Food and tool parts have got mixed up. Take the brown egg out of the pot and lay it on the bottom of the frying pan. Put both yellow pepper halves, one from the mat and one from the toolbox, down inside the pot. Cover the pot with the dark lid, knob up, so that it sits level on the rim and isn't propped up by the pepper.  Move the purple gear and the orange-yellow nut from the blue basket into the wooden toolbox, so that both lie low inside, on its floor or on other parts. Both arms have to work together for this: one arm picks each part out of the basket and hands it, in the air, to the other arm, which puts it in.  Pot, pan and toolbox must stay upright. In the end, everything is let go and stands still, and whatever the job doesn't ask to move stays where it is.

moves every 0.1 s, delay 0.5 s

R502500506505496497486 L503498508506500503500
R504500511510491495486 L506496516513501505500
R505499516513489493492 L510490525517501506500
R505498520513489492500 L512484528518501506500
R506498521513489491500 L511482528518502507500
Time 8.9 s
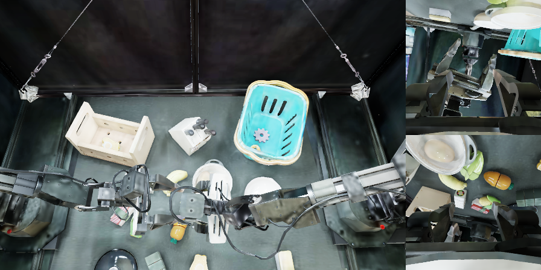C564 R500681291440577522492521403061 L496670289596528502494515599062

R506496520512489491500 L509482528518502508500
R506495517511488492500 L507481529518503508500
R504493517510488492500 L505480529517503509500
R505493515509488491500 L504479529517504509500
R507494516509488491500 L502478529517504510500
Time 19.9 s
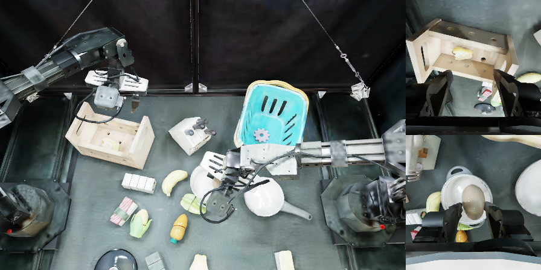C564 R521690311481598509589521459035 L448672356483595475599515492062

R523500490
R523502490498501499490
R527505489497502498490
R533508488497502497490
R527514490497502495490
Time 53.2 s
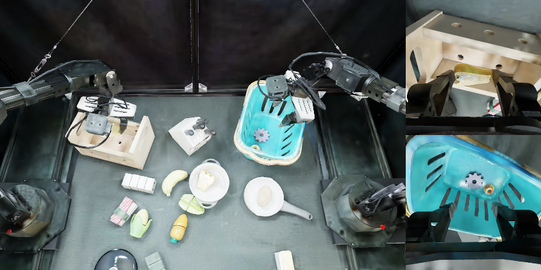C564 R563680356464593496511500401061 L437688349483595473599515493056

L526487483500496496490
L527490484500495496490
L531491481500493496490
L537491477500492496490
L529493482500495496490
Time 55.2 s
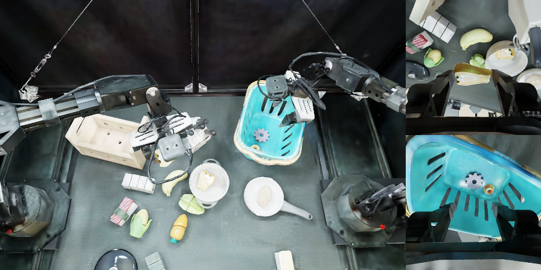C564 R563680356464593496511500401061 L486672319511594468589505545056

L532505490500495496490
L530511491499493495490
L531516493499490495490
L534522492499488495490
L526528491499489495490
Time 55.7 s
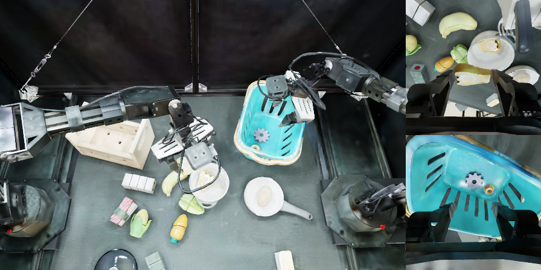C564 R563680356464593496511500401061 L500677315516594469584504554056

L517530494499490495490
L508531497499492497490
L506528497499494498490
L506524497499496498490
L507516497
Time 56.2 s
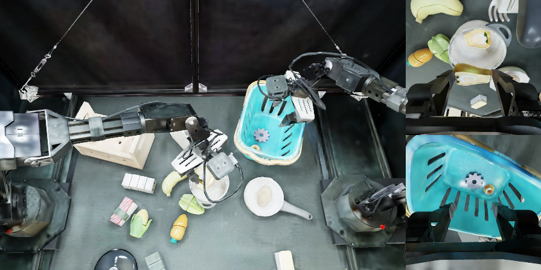C564 R563680356464593496511500401061 L511686311523593471576502565056

L506512497
L507511497
L506509496
L506506498
L505506498
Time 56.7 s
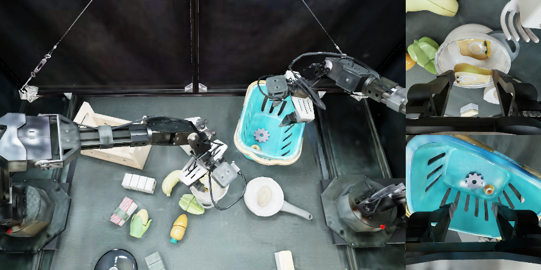C564 R563680356464593496511500401061 L514699310528592473570500571056

L505506498
L505506497
L506505498
L505505497
L504502499
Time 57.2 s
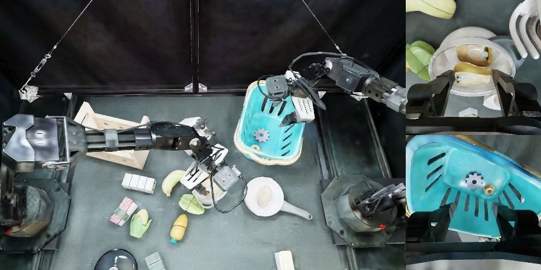C564 R563680356464593496511500401061 L515704309528592473569500572056

L505498499
L504498499
L504498499
L504498500
L504497500
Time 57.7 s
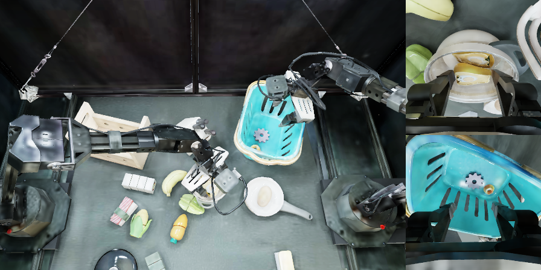C564 R563680356464593496511500401061 L515707309528592473569500572056

L504498500
L503498500
L502498500501501498514
L502497499501501498507
L501499500500500500506
L500499500
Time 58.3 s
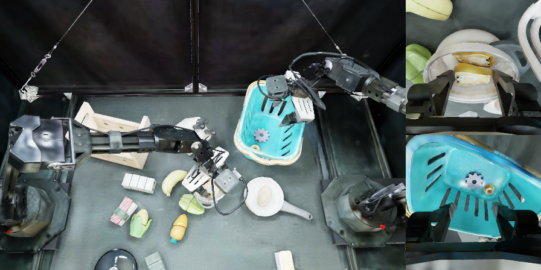C564 R563680356464593496511500401061 L516707309528592472570500572056

hold
hold
hold
hold
hold
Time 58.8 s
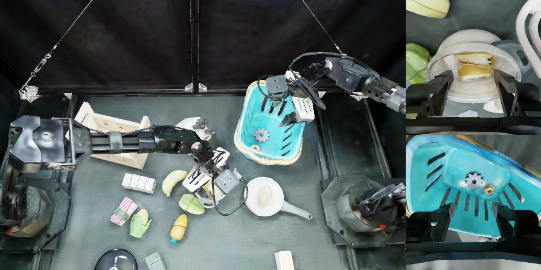C564 R563680356464593496511500401061 L516707308529592473570499571060

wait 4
L499496501
L498492501
L499489502
L499485504
L500482503
L501481503
L500482504
L500482505
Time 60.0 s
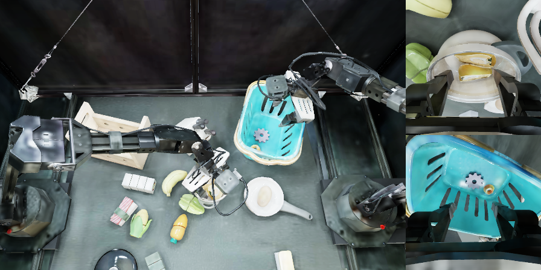C564 R563680356464593496511500401061 L516707308528592472570500571061

L500480505
L500479506
L498477505501496499487
L497476504502494500487
L486477496503489503492
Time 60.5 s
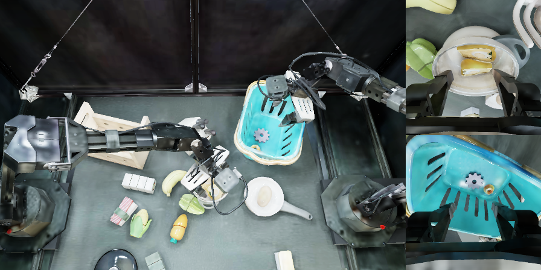C564 R563680356464593496511500401061 L515703308527592472571501571061

L476479487503485506500
L469485477503486505500
L466493471503489505500
L465496471503491504500
L465498473502492504500
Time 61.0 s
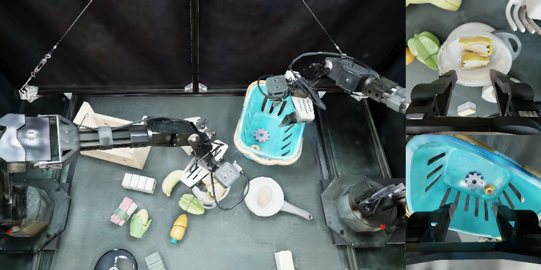C564 R563680356464593496511500401061 L514696310528593475566501575049

L465501473502493504500
L465502473502493503500
L475503482502496502500
L475504481502495503500
L471505480502492504500
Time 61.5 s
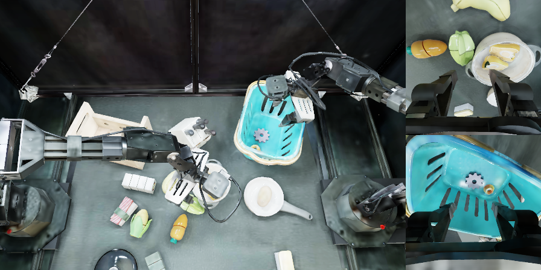C564 R563680356464593496511500401061 L502691300525595483548503588049

L467504474502491505500
L465505471502492505500
L464506472502491506500
L463507474503490506500
L475505483502495504500
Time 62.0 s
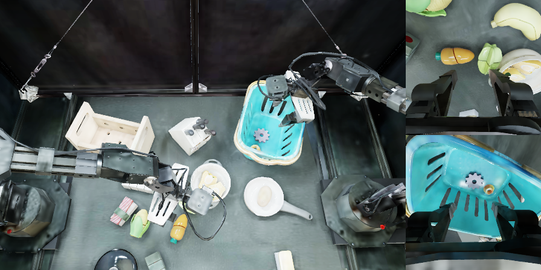C564 R563680356464593496511500401061 L490691290523597488537503593049

L474506483502496504500
L470507482502494504500
L464508477503494505500
L474506483502498503500
L473507483502497504500
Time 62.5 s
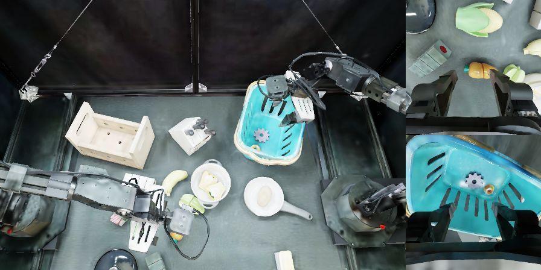C564 R563680356464593496511500401061 L478692277518598492521504598049

L470509483502494505500
L465509477503494505500
L474508484503498504500
L473510485503495505500
L472511485503491506500
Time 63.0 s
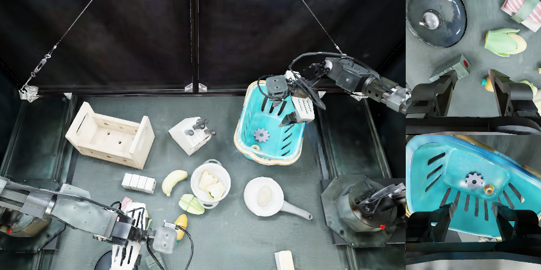C564 R563680356464593496511500401061 L468692268515599494511504599049

L471511484503492506500
L474515488504491507500
L479519495505490508500
L484518501504492507500
L488519504503495505500
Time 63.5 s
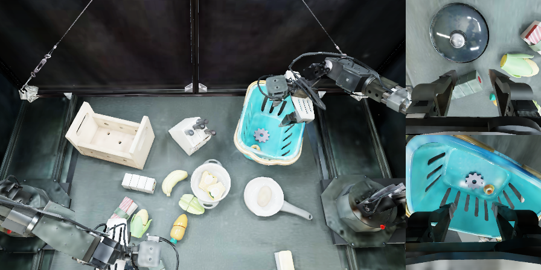C564 R563680356464593496511500401061 L458694259510599497499504600049

L492519505503498504500
L494518504503499503500
L494517504502499503500
L495516503502500503500
L496516503
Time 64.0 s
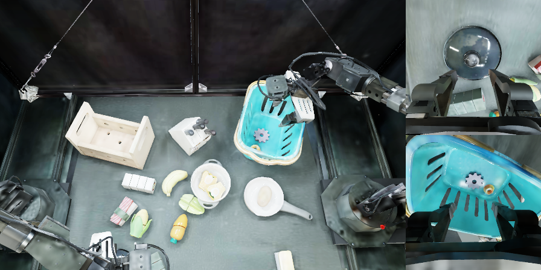C564 R563680356464593496511500401061 L451698253503600499484501599049

L496516503502501502500
L497513503
L496511504
L493509505
L494508505
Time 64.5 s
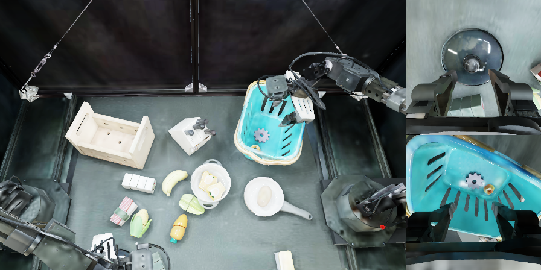C564 R563680356464593496511500401061 L450702253501600500481500598049

L493508505
L494507505
L495506503
L497504502
L498502500
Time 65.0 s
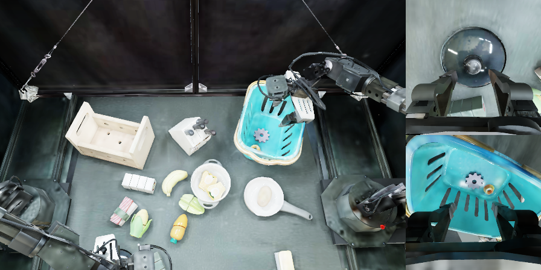C564 R563680356464593496511500401061 L451704253502600500481501598049

L499501500
hold
hold
hold
L500500500500500500460
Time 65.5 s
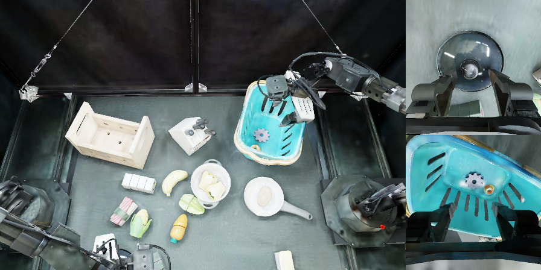C564 R563680356464593496511500401061 L450706254500600501482499598049

L500500500500500500460
L500499500499500499466
L500500500499500499476
L501499500500499500476
L500500500500500500476
hold
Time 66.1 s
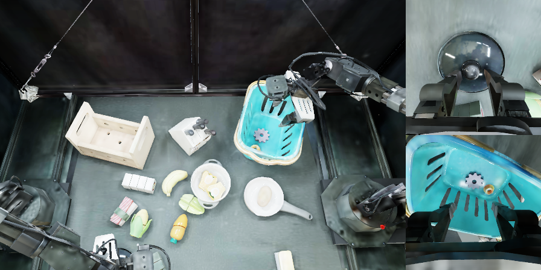C564 R563680356464593496511500401061 L449706254500600502482498598030

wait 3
L501492500
L500484500
L504474502499494500490
L509467502499488499490
L521465512499483498490
L531466521499480498490
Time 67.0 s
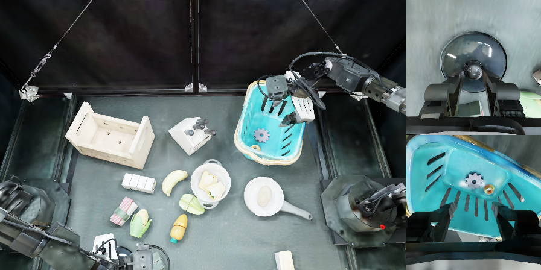C564 R563680356464593496511500401061 L449706254500600501482499598025

L536473527499481498490
L537479527500485499490
L536483526500487499490
L536488526500489499490
L536490527500490499490
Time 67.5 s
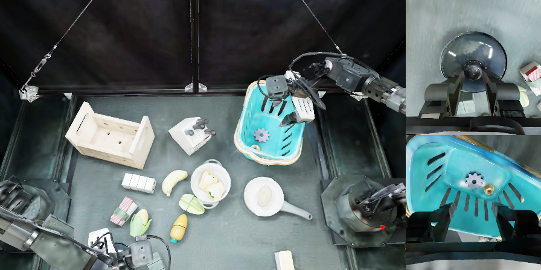C564 R563680356464593496511500401061 L451696257499600502469498595025

L536491527500490499490
L536492528500489499490
L536492528500489499490
L537491529500488498490
L537492529500488498490
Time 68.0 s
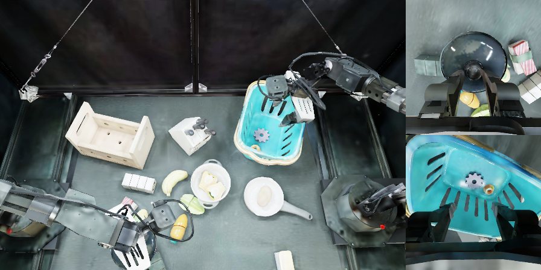C564 R563680356464593496511500401061 L465689269499600501448498586025

L536492529500488499490
L536491528500488499490
L536491529500488499490
L536492528500490499490
L536491529500491498490
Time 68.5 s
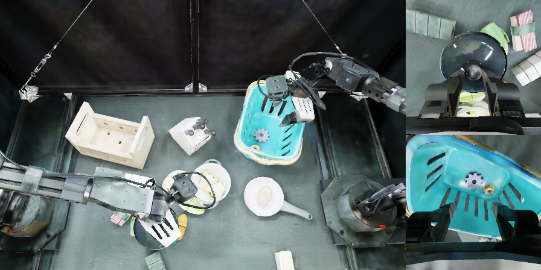C564 R563680356464593496511500401061 L479687281499600501435498576025

L535491529500490498490
L536490530500490498490
L535490530500490498490
L533491527500489498490
L529493524500489498490
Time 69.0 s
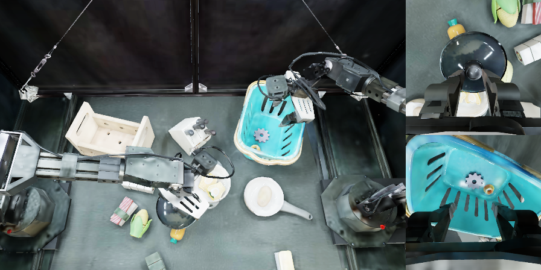C564 R563680356464593496511500401061 L493686293498600501423498564025

L524493520500490498490
L518492515500492498490
L512496511501491498490
L509499508500491498490
L507501506500492498490
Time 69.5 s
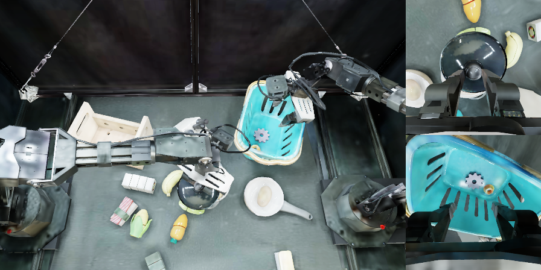C564 R563680356464593496511500401061 L507686305498600500415498552025

L506499506501493498490
L506499506501494498490
L506498504501497497490
L506499503501498497490
L505499504501498497490
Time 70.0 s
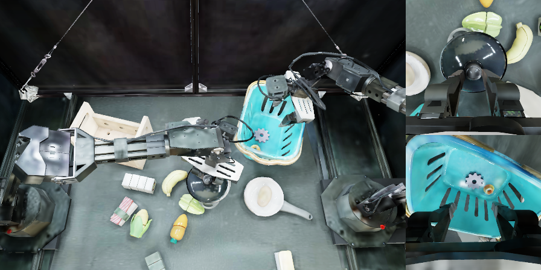C564 R563680356464593496511500401061 L512688310497600499409497540025

L503498503
L502496503
L500495503
L500495503
L500494503
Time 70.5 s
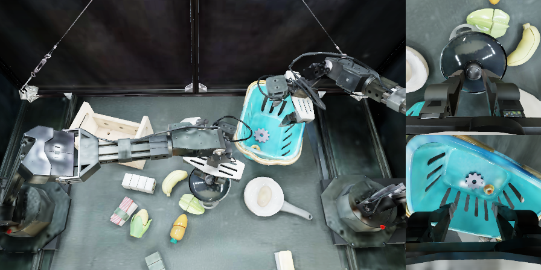C564 R563680356464593496511500401061 L513691311498600500406498535025

L501494503
L500495503
L501494501
L501495500
L500495500
L501496500
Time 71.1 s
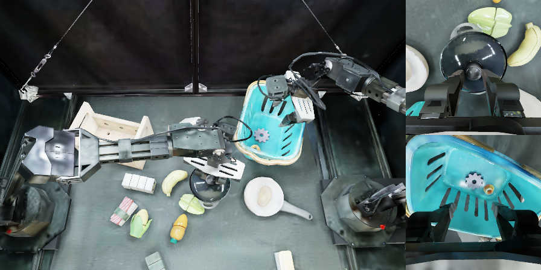C564 R563680356464593496511500401061 L514692311499600500406499534025

L501497499
hold
hold
hold
L502500501
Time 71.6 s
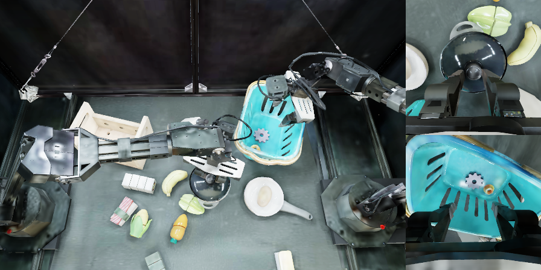C564 R563680356464593496511500401061 L514691312499600500406499534025

L503501501
L503503501
L504504502
L503505502
L502505502
L501506501
L501506501
L500506501
L501506502
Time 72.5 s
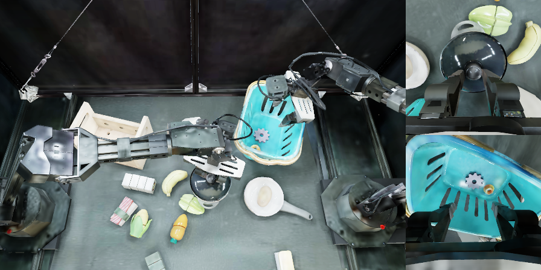C564 R563680356464593496511500401061 L514690312500600500406500534025

L500507501
L500506501
L500503501
hold
hold
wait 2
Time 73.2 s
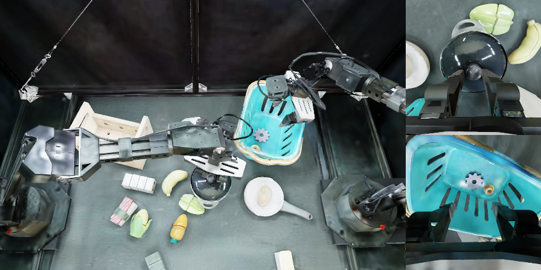C564 R563680356464593496511500401061 L515691312500600500406500534025

hold
hold
hold
L500500498
L499501497
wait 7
L499500499
L499500497
L499500498
L500499497
L501498497
L500498497
L500498498
L500499497
L500498498
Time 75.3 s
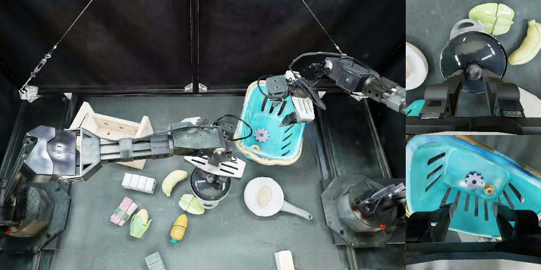C564 R563680356464593496511500401061 L514692312499600500406499533025

L501498498
L501497500
hold
hold
L500498500
L500498501
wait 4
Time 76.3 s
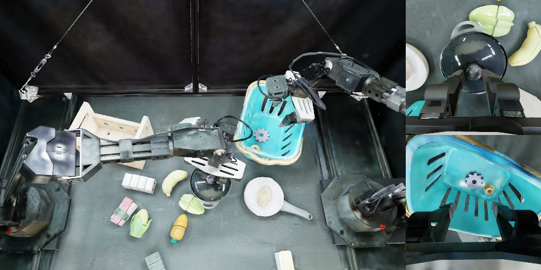C564 R563680356464593496511500401061 L514692311499600500406499534025

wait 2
R498499498 L500500501500500500524
R495498495499501500500 L500501500500500500524
R492513495 L500493500500500500519
R488527495 L500486500
R491524496 L501487501
R494529496 L503481500500500499514
R496535497 L503476501500500499514
R497530496 L503479500500500499508
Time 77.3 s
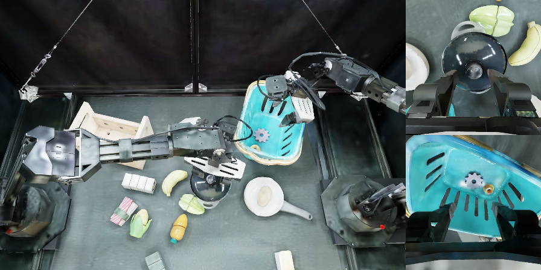C564 R562680356464593496510500401061 L514692311499600500406499534047

R497527496 L502476500
R498525497 L503474500
R498524496 L502473500
R498519496 L502478500
R499516496 L502483500
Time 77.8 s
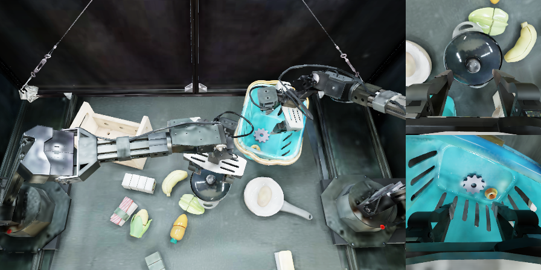C564 R559692355463593496509500400061 L514685311499600500406499534061

R499513497 L502484500
R499512497 L502487500
R499511496 L502489500
R499507496 L502492500
R499508496 L502497500
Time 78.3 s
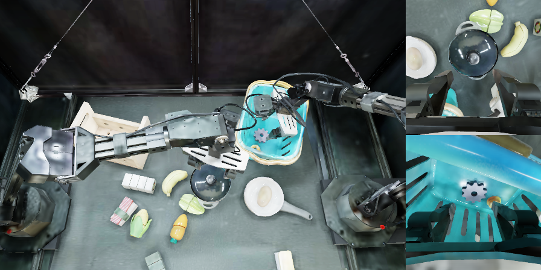C564 R558701356463593496509500400061 L514676311499600500406499534061

R498509497
R498511498 L502500500
R498508497
R499505497 L502501500
R499502497 L501502500
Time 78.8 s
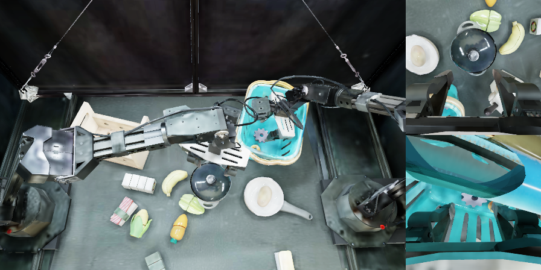C564 R558704356463593496509500400061 L514671311499600500406499534061

R499502497 L501502500
R500502496 L501503501
R500502497 L501503500
R500502497 L500503499
R501502498
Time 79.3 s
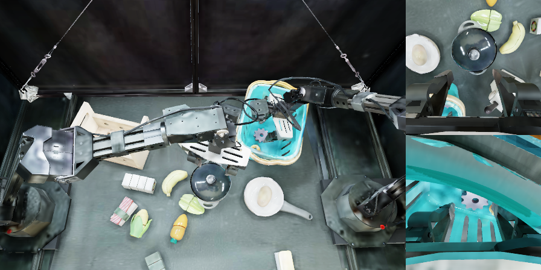C564 R557707356463593496509499400061 L514670311500600500406500534061

R500501498
hold
hold
hold
hold
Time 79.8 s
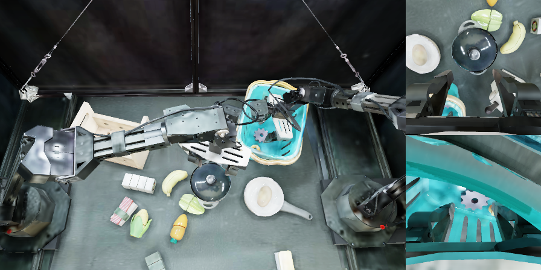C564 R557707356463593496510499400061 L515671311500600500406500534061

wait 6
R501503499
R501506498
R501507498
R500508499
R499508500
R499506501
R500505501
R499506501
R499504501
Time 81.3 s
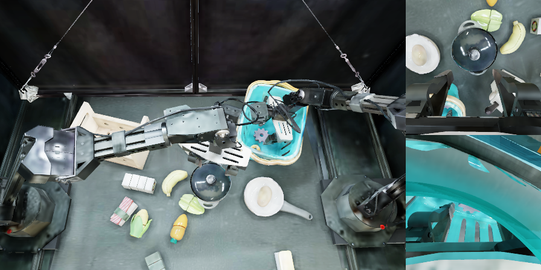C564 R557709355464593496510499400061 L514671311500600500406500534061

R500502501
R500502501
R501503500
R500502501501500500476
R501502501501500500476
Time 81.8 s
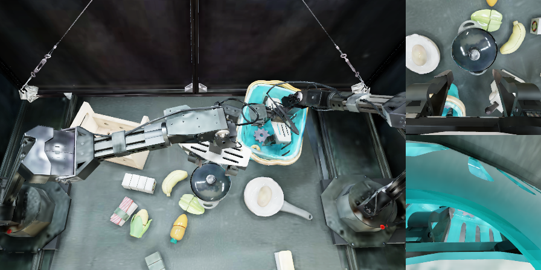C564 R557711355463593496510499400061 L514671311500600500406500534061

R500500500500500500486
R500500500500500500486
R500500501500500500486
hold
R501492501 L500495506503504496500
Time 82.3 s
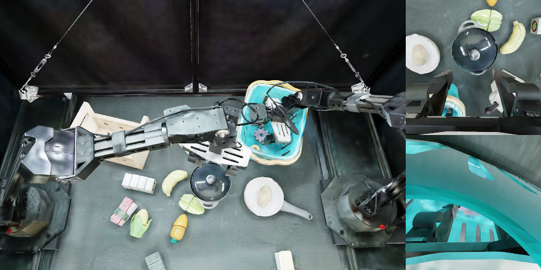C564 R556711355463593496510499400052 L514671311500600500406500534061

R502484501 L501490510506507492500
R502470502 L501481516509510488500
R503460506 L500474518510511485500
R503455507 L500475518510511485500
R504452509503501501490 L499478518509510487500
R503458508503501501490 L499482516507508490500
R503458508503501501490 L498482516508508489500
R504456507 L499480517509509488500
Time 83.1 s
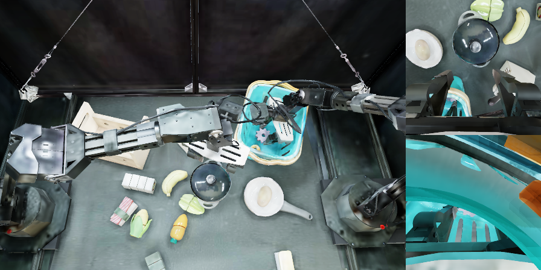C564 R557706353464593493511497401051 L515668315509599507409505542061

R503463508 L499483514507507490500
R502470508499504504490 L499482516508508489500
R501474507495507507490 L499481518509510487500
R499476507491511510490 L499477521511512485500
R497478507489514512490 L499477521511512485500
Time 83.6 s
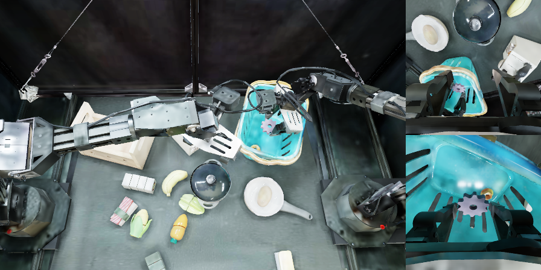C564 R559690353464593494511497401051 L516661321528595516418514556061

R494478506487515514490 L499476522511511485500
R493478506487514514490 L500477520510511485500
R492478505486514513490 L500478519510512485500
R492477506486514513490 L500478520510512484500
R490475506486514514490 L500479519510511484500
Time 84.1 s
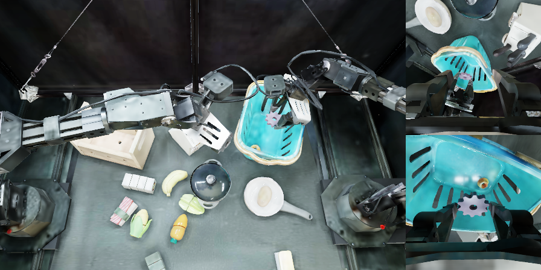C564 R560680353457590488504489401051 L516653327548585523431520570061

R489474507486514514490 L500477519510511484500
R487472507486514513490 L500478519510511484500
R486471506487513513490 L500478519509510484500
R485470506487513514490 L500478519508509484500
R485468506487513514490 L500479519507510484500
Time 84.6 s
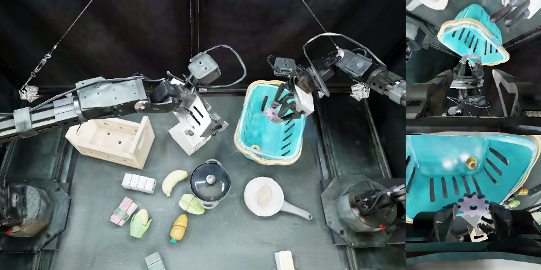C564 R557672353439576480489466407051 L517643336569568525451519585061

R484466506486514514490 L500478519507510484500
R483465505487514514490 L499479520506509484500
R481461504487514514490 L499482516504508486500
R481461503487513513490 L500488513502506489500
R480463502487513513490 L501496508500503494500
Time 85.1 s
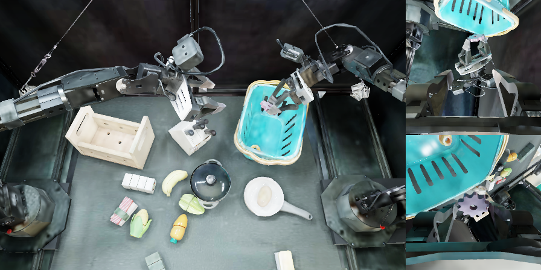C564 R551662353422559477480443421051 L517633343586547520473510596061

R480465501487512514490 L501501503498502497500
R481467501487513514490 L501503501
R483469501487513514490 L501505501
R484472501487513513490 L501505502
R486475501487513513490 L500506502
